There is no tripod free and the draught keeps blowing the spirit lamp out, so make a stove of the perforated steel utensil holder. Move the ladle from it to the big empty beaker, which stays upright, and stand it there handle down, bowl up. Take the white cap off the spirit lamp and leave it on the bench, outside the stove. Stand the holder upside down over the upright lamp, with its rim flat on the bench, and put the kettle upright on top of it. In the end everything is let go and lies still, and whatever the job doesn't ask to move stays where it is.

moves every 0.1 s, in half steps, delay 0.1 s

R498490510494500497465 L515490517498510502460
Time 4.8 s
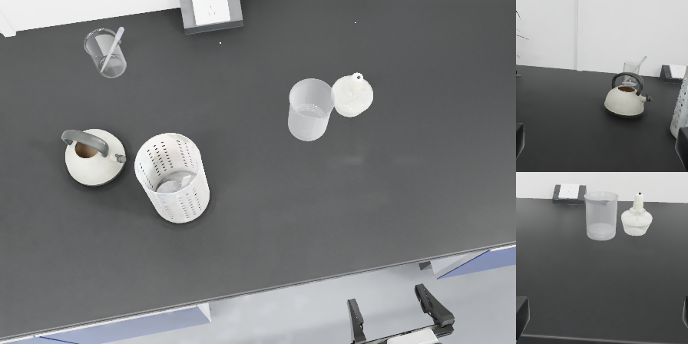C567 R556714280478525594597495524099 L412702255482500598598495518100

R496478520487500495465 L531480532495520503460
R495460540483500493480 L546466549497528508461
R491436557485502491500 L554444559504530511479
R492438553493500495500 L544442549510524510492
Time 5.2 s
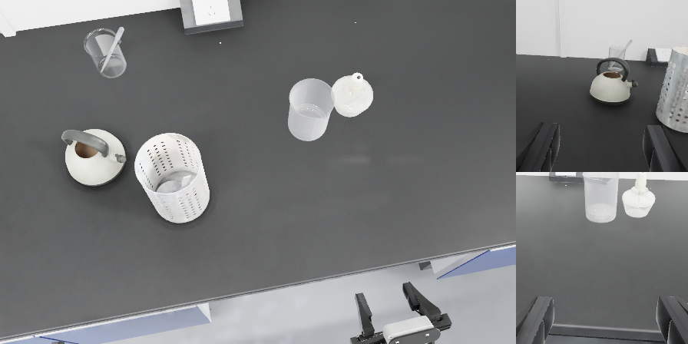C567 R555714284480539590597494525065 L418703261495509599600498506046

R494442564493500495500 L544446549511522508500
R494446574491500492500 L547450553511524508500
R496446579491500492500 L549450554511524508500
R495446584493498495500 L553450556511524506500
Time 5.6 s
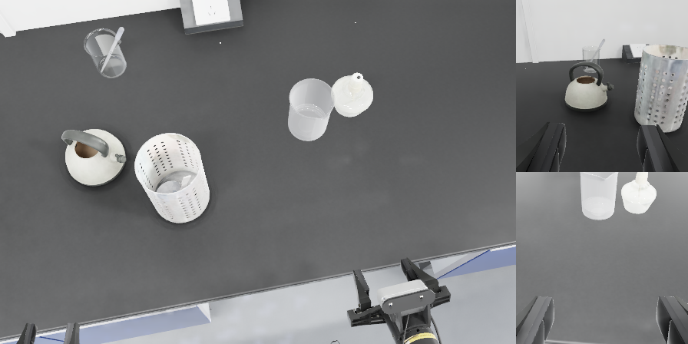C567 R554709293482549585596492525065 L425700268506510599600504493045

R496452589492496497500 L555452557511526506500
R495454591492496497500 L555454557511526504500
R495460591492494497500 L556454559514528503500
R497464591492494497500 L556454559514528503500
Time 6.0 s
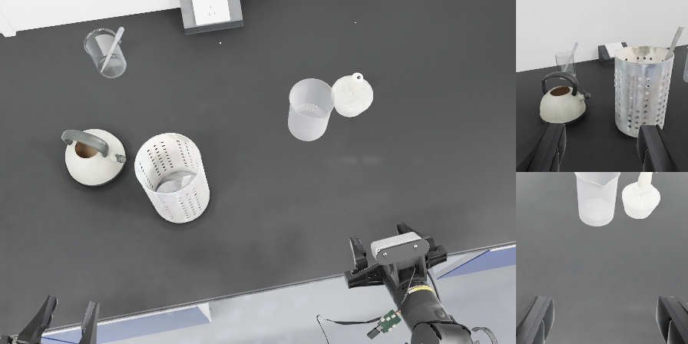C567 R553706308482557580596492528065 L433698277519512597597510479045

R498466587492494497500 L552454558514526501500
R498466587494494499500 L550454558514526501500
R499468585496492499500 L546456557514526501500
R499468583498492500500 L545456555513526498500
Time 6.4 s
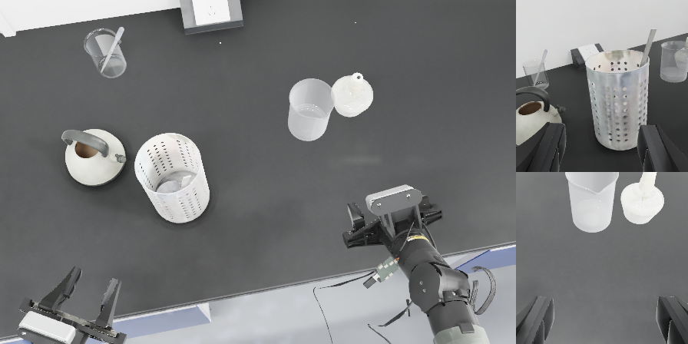C567 R553706322481564575595492531065 L441697287533514593593514465045

R499468583498490502500 L543454555514526499500
R501466584499490504500 L541454554515528497500
R499464581501488504500 L539454552515526497500
R500462579503488505500 L538454550515526497500
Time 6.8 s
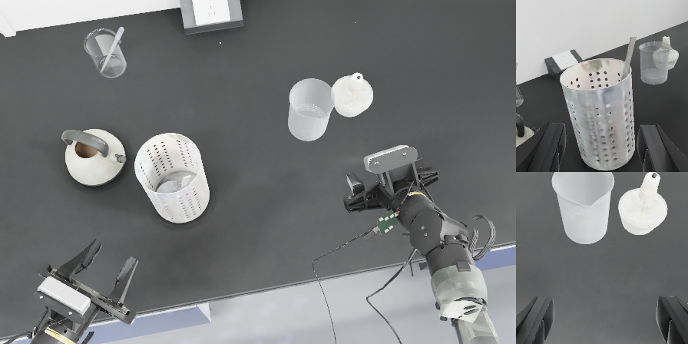C567 R554707337478568570593493536065 L447697296546514587586518452045

R500458579503486505500 L536452549515526497500
R500456577505486507500 L532452547513524494500
R500454575507484507500 L532450547515524495500
R500452575508484510500 L530450546515524495500
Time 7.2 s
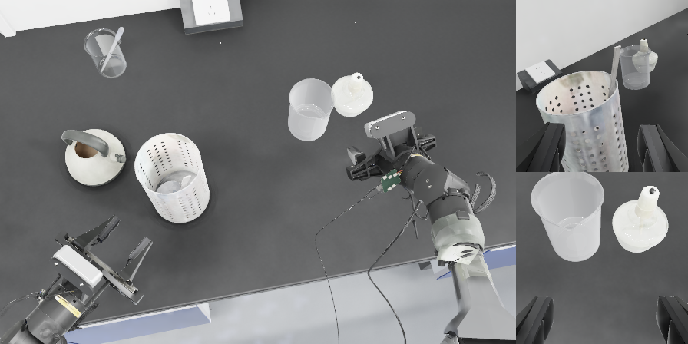C567 R556710352474570566591495541065 L453696305558515580577521440045

R501448573508484510500 L529448544515524495500
R499446573510482510500 L527446542515524495500
R499442571512482510500 L527444542515524495500
R496436564514482511500 L524444537514520492500
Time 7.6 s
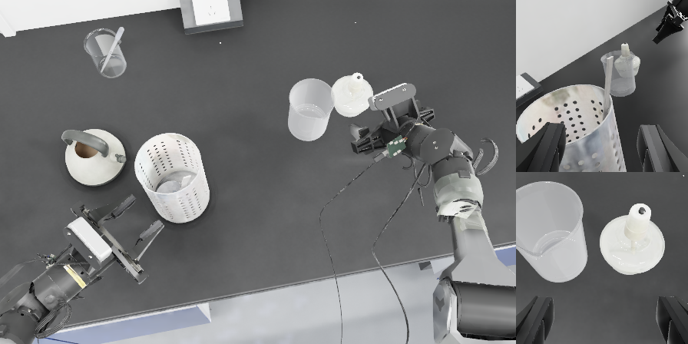C567 R558715367468571563588497547065 L457696313570515570566525429045

R493428539514484511500 L516444525514514492500
R491422529516486511500 L506444511512506490500
R491416525518486511500 L502442502512500488500
R491412525518486511500 L498440500510496488500
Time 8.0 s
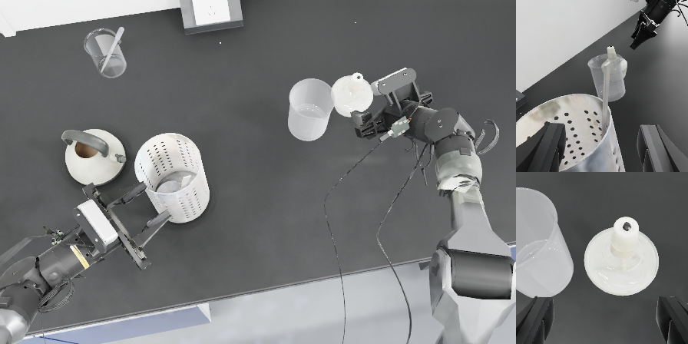C567 R560719375464570562586499551065 L460697316575515565560526424045

R488410520519486510500 L498438502510496488500
R487406514517488509500 L498440502510496488500
R484402507517488509500 L498440502512496488500
R485398505516490511500 L496446499510496490500
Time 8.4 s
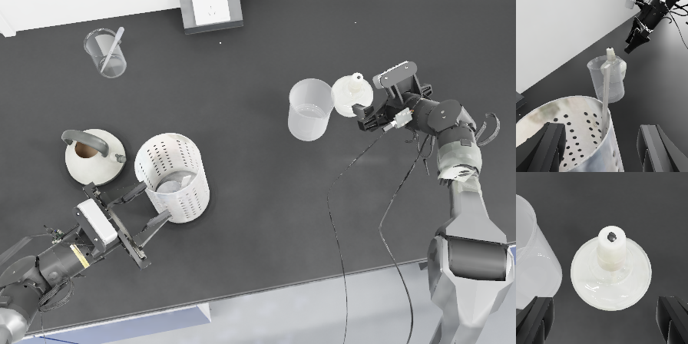C567 R561722380461569561584500554065 L460695316575513565561525425045

R485398503517490509500 L498456500510496492500
R485396503519490510500 L498472500505498495500
R485394503519490510500 L498488500
R484392497517490509500
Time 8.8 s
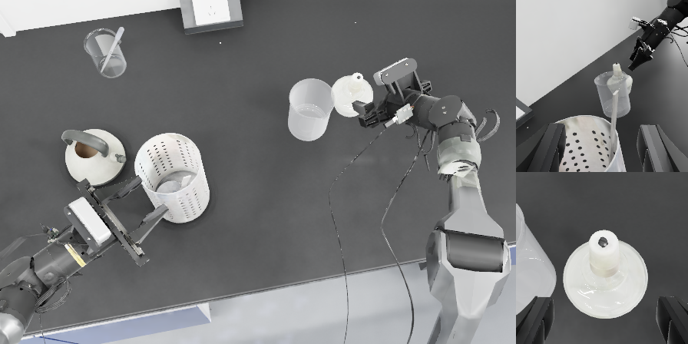C567 R562724383460568561584500555065 L460690316574508566563526427045

R483388493517492509500
R482386489517492509500
R482386489517492509500
R482386489517492509500
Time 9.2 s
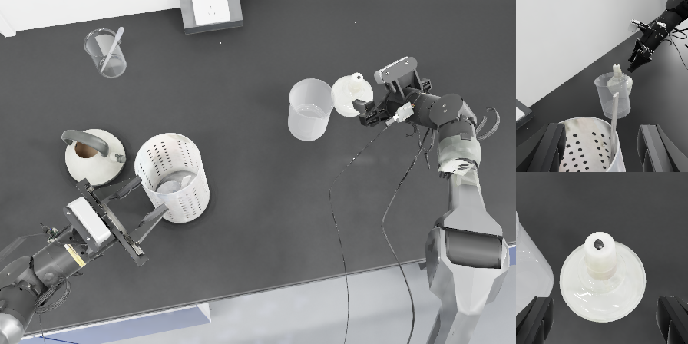C567 R562724384459568561583501556065 L459690316574508566563526427045

R482386489517492509500
R484396487517494507500
R490412490516496503500
R493440495510498500500
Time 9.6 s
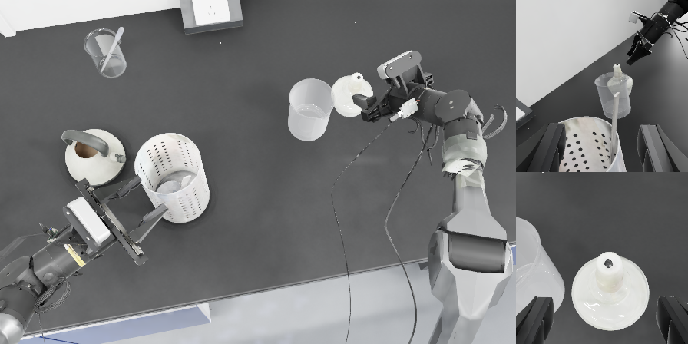C567 R560713383455563563582501558065 L459690316574508566563526427045

R497472495
R498494498
hold
hold
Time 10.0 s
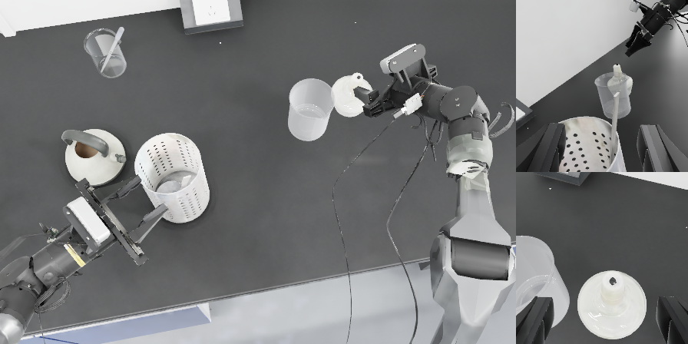C567 R559709382455562564581499558065 L459690316574508566563526427045

hold
hold
R497526514 L521514510500502502500
R493550529498502498500 L539528521497506504500
R488562541 L548534529497506504500
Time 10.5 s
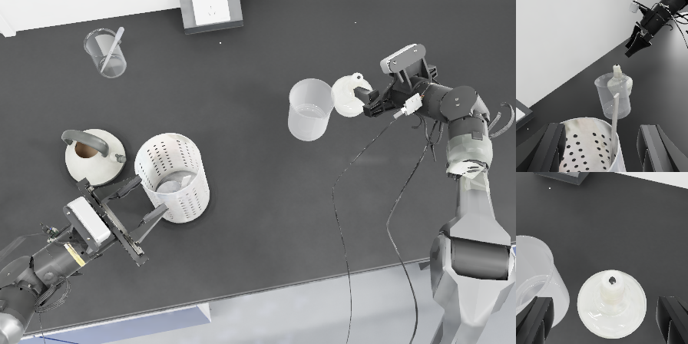C567 R560711384455562564582500557065 L461690317575508565562526426045

R486564544496502497500 L547538533495504503500
R481554537 L537534529
R485536528 L526524523498500502500
R487524524 L522518522
